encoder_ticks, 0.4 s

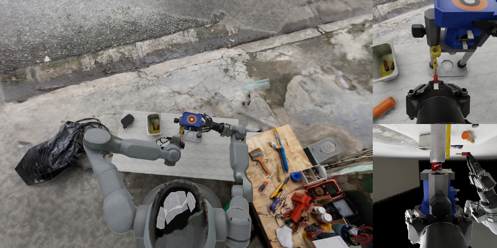R joints 148 -72 -160 66 -148 -1 81, 542 -21 487, 12 98 19, -99 12 1, 81. L joints -30 -54 84 -120 -134 -3 -68, 448 56 352, 52 -6 -85, -12 -99 0, 10. Camera 61 -6 1553, 39 2 -92, 8 -100 1
3735,1224,231,2797,362,2032,2975,81,1708,1435,3003,677,521,2012,1274,10

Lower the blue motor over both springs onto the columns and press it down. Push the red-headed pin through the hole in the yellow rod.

3735,1221,229,2779,360,2015,2981,40,1708,1435,3003,677,521,2012,1274,0
